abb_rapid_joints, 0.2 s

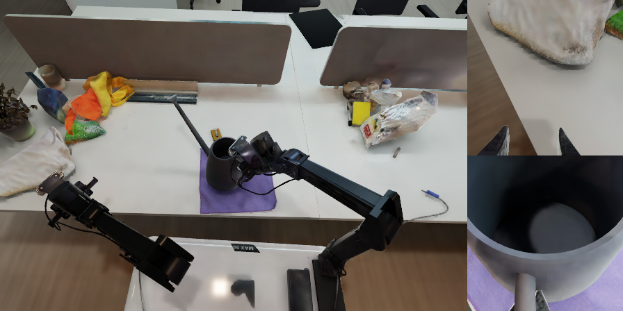R joints 45 87 71 -33 -6 -8, 279 5 168, 34 52 -78, 82 -57 -2, 4. L joints 61 43 28 -14 3 0, 147 559 163, 42 74 -52, 87 -49 0, 34. Camera -151 32 926, 53 0 -85, 4 -100 2
T_ROB_R: MoveAbsJ [45.3,87.2,71.2,-33.5,-5.5,-7.5], vmax, fine, tool0;
T_ROB_R: g_MoveTo 4.1;
T_ROB_L: MoveAbsJ [60.6,43.3,27.6,-13.9,2.7,-0.1], vmax, fine, tool0;
T_ROB_L: g_MoveTo 33.9;

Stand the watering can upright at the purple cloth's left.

T_ROB_R: MoveAbsJ [48.9,92.5,76.6,-30.9,-4.1,-7.3], vmax, fine, tool0;
T_ROB_R: g_MoveTo 0.0;
T_ROB_L: MoveAbsJ [60.6,44.1,27.4,-12.7,3.6,0.4], vmax, fine, tool0;
T_ROB_L: g_MoveTo 35.5;
